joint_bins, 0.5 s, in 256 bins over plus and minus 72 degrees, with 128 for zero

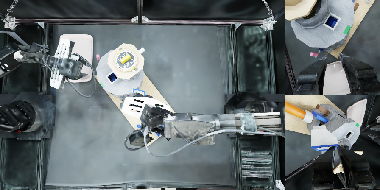R joints 2 8 -3 -26 62 -64, 65 20 230, 38 39 -84, 16 86 48, 3. L joints 45 -23 37 -30 54 76, 162 193 200, -2 -56 -83, -95 27 -16, 24. Camera 7 6 846, 10 -2 -99, 0 -100 2

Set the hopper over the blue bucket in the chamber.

127 151 102 112 127 66 0 128 128 128 128 128 128 102
